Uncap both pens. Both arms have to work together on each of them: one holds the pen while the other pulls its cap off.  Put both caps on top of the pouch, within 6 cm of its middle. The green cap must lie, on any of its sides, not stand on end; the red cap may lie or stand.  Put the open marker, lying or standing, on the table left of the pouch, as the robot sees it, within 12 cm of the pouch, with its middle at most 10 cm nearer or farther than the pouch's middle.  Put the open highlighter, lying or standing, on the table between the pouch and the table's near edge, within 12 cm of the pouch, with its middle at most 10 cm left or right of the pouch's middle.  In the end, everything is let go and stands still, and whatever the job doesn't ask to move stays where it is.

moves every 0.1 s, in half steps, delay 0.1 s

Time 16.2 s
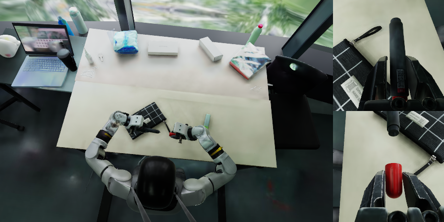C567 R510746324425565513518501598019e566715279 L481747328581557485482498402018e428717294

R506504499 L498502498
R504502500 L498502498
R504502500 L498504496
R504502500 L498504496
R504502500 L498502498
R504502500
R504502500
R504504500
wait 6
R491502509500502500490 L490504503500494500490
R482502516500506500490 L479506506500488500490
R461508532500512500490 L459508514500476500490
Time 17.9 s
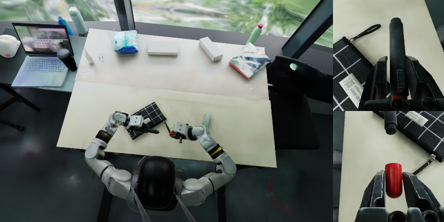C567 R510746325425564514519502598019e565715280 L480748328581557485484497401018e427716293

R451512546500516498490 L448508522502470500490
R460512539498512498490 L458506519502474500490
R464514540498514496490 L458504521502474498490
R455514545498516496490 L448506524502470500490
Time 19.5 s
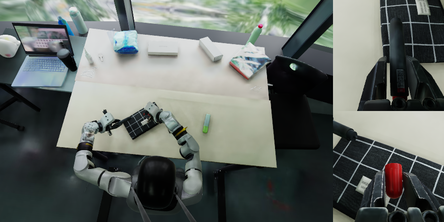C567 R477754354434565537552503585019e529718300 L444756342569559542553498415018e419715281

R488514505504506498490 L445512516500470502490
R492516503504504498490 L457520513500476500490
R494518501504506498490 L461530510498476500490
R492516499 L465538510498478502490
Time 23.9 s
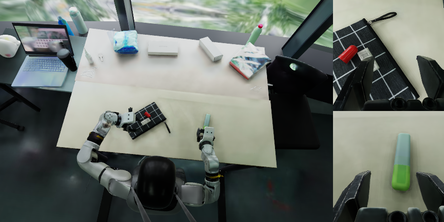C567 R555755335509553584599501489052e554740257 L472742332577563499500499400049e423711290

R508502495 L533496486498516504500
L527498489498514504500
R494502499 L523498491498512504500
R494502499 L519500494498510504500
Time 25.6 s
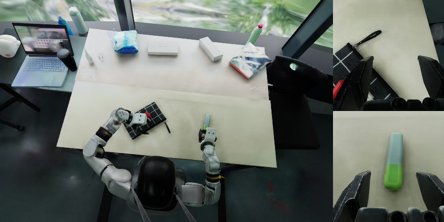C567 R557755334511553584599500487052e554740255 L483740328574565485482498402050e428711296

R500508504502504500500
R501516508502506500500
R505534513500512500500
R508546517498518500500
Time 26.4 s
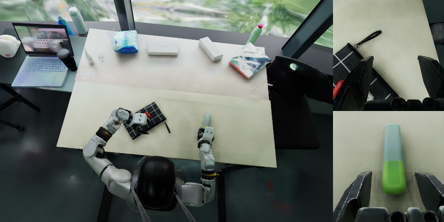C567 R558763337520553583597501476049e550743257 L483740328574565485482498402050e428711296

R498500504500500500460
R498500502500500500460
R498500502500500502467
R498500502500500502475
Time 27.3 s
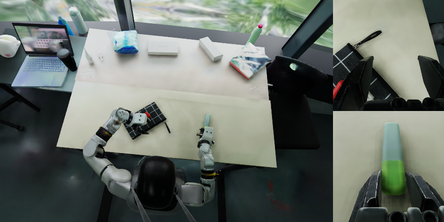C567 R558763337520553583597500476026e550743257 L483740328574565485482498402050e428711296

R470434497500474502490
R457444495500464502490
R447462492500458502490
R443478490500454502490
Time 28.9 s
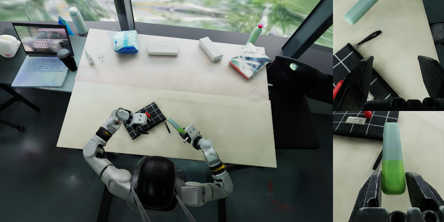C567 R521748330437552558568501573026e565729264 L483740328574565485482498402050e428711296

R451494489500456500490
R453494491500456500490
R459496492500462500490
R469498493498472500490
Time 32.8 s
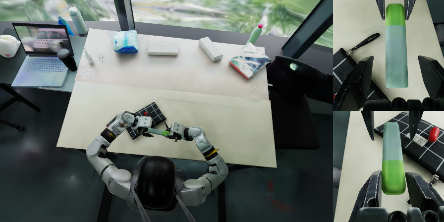C567 R502746325416552515518501598026e561725279 L488746326574565485482498402050e430714297

L500506498498500500460
L500506498498500500460
L500506498500500500464
L500506498500500500476
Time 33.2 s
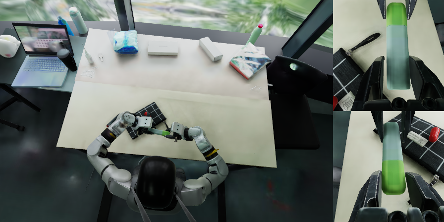C567 R502746325416552515518501598026e561725279 L489747326574565485482498402025e430715297

L500504496498500500476
L500504496498500500476
R506500499 L496504496
R512500499 L492504499
R520500498 L484504500
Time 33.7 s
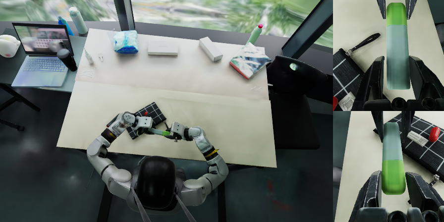C567 R503745325416552515518501598026e561725279 L489747326575565485482499402025e430715297

R526502497 L478506502
R532504499 L472508505
R536508502498506496490 L469510507497494506490
R538510502495506494490 L463514510497492508490
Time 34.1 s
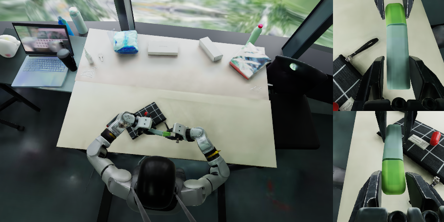C567 R505744324414550514516500599026e562725277 L488746326576563484480500402025e430715296

R520508500 L482506504
R514504499 L492502501
R518506498 L488502501
R522506498 L488502501
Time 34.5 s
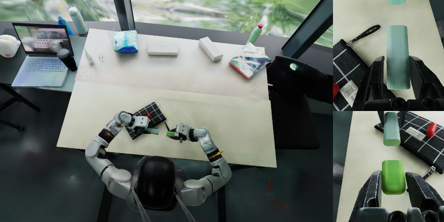C567 R508745324415551515518501598026e563724276 L484747327574565485482498402025e429714296

R516504498 L488502501
R510504501 L494500501
R506504499 L496502498
R504504500
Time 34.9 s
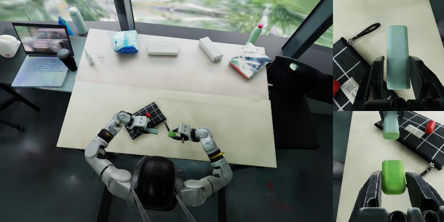C567 R510745324415551515518501598026e564724275 L483747327574565485482498402025e428714295

R504504500
R504504500
R504504500
R504504500
R504504500
R504504500
R502504500
hold
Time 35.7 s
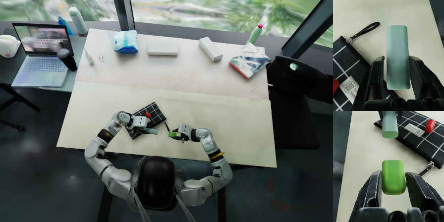C567 R511745324416551515518502598026e564724275 L483748327574566485482498402025e428714295

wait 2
R491502507502502500490 L491504491500496500490
R479504514500504500490 L482510480500494500490
R460508524500506498490 L472518463500488500490
R449514532498508496490 L467520451502486500490
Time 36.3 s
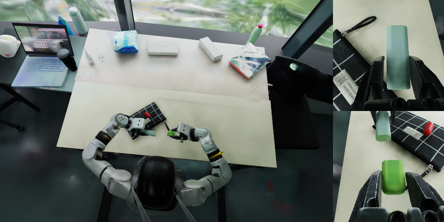C567 R508745325415550516520501598026e563724276 L479750325574566487485497401025e425714291

R451516529498508496490 L469516451502488498490
R447518534498510496490 L473516455504490496490
R442518538498510496490 L471520457504488496490
R445516534500510496490 L474520463504488498490
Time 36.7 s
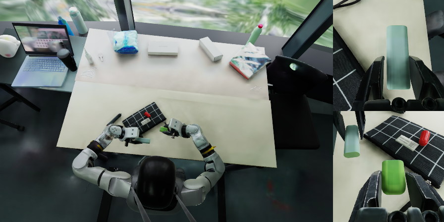C567 R498746331416550520524501597026e556726283 L472755315574567493495496400025e418711281

R446520536500510496490 L486518477504490498490
R440518539500510496490 L495522487504490498490
R444516536500508496490 L495524490502490498490
R449522534500510496490 L493532493500490500490
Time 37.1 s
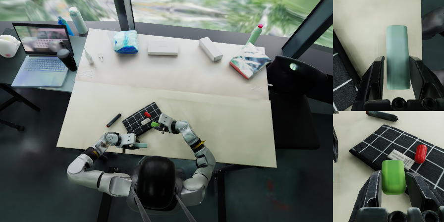C567 R487748338417550525530502595026e547728289 L469759311575566500502498400025e416709276

R448526536500512496490 L493538495500490500490
R461530528502512496490 L495536494498492502490
R478532516502512496490 L495528494498494502490
R491532507504510496490 L497516494
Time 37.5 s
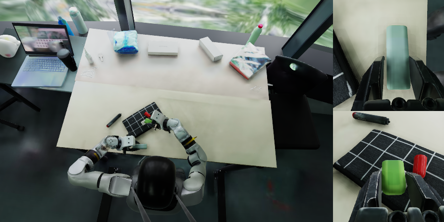C567 R480753344420552531538503592026e539729292 L469763310575566504507499400025e416711274

R492530501502508498490 L497512494
R492520499 L497508494
R492512497504502498490 L497508494
R490504497 L497508494
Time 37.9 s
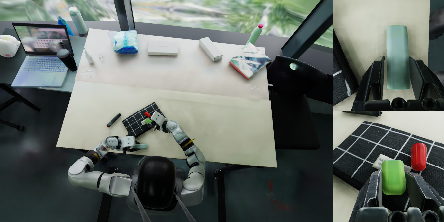C567 R480758345423552536544503590026e538731291 L469764310575566505508499400025e416711274

R489502495 L497508494
R489498495502496500517 L499508494498500500519
R489498493502496500517 L499508494496500500519
R489498493502496500514 L499508494496500500515
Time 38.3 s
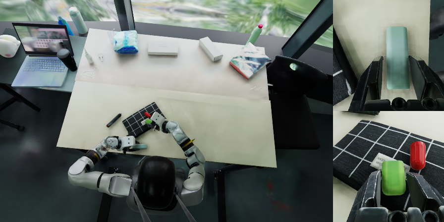C567 R480759345423552537545502589034e538731290 L469764311575566506508499400034e416712274

R489498495 L497508492
R487496495 L497508494
R487496495 L497508494
R489496495 L497506494
R491490495 L495498494
R491482493 L495488494
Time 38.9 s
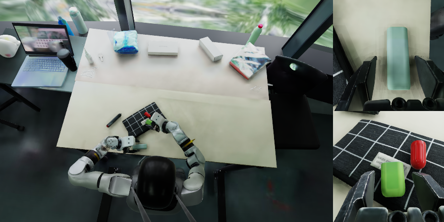C567 R480759345423552537545502589042e538731290 L469764311575566506508499400043e416711274

R503468490 L489466493
R513456487 L485450492
R532452480 L465446494
R539458474 L455452497
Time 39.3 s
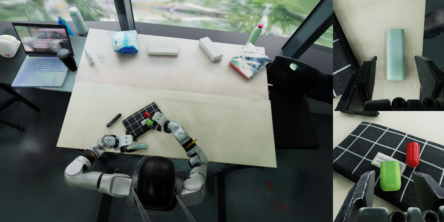C567 R483754344424553538545501589042e541731290 L465758310574567505508499400043e415705273

R528470477 L464468500
R518478480500494502500 L464480502
R518484484 L462490500
R523488486 L458494501
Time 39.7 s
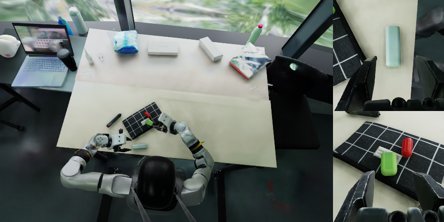C567 R490750341424553537545501589042e548730288 L459752310575566504507498400043e415698272

R515488486 L466494502
R509488489 L470496501
R507490491 L474498501
R507492491 L476500499
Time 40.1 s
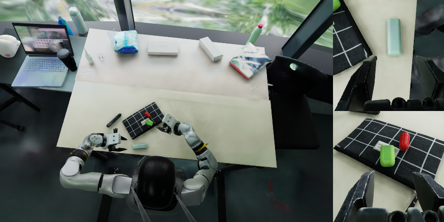C567 R494749340424553537544501590042e551729286 L454751310575566505507499400043e415696272

R507494493 L478502498
R505494493 L478502498
R505492493 L476502499
R501492494 L482502498
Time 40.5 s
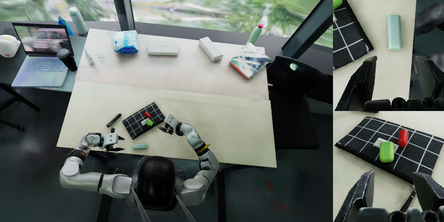C567 R497749339424553537544502590042e553729285 L451750310575565505507499400043e415696271

R496494496 L488502499
R494496497 L492504497
R494496497 L492506497
R494496497 L492506499
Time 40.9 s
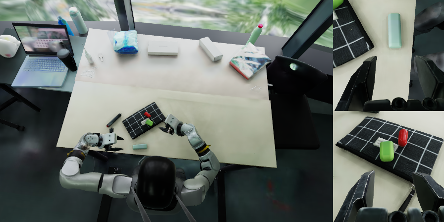C567 R497748338423553537544502590042e553729284 L450750310575565505507499400043e415695271

R494498497 L492506499
R496498496 L492506499
R496496496 L494506497
R494496499 L494506497
R494496499 L494506497
R494498499 L492506499
R496498498 L494506497
R496496498 L494504499
R494496499 L496504498
R496498498 L496504498
R496498498 L496504498
R496498498 L496504498
R496498498 L496504498
R496498498 L496504498
R496498498 L496504498
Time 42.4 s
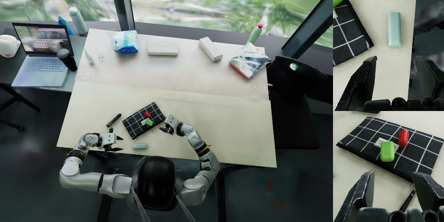C567 R497748338423553537544502590042e553729284 L450750310575566505508499400043e415695271

R496498498 L496502500
R496498498
R496498498
hold
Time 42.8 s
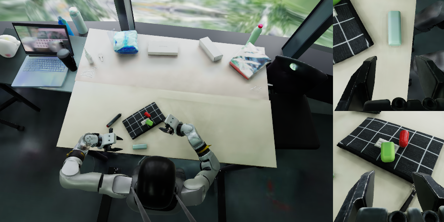C567 R497748338423552537544501590042e553729284 L449750310575566505508498400043e415695271

hold
hold
hold
hold
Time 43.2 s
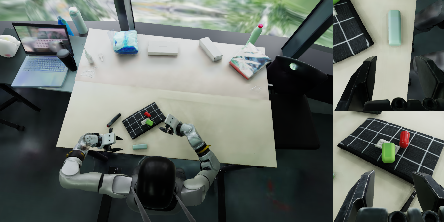C567 R497748338423552536543501590042e553729284 L449750310575566505508498400043e415695271

hold
hold
hold
hold
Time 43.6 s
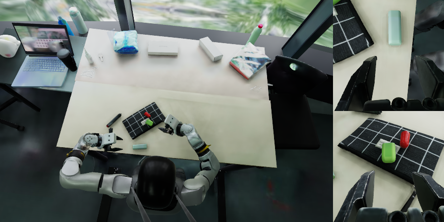C567 R497748338423552536543501590042e553729284 L449750310575566505508498400043e415695271

hold
hold
hold
hold
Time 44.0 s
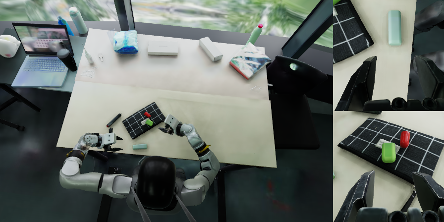C567 R497748338423552536543501590042e553729284 L449750310575566505508498400043e415695271

done
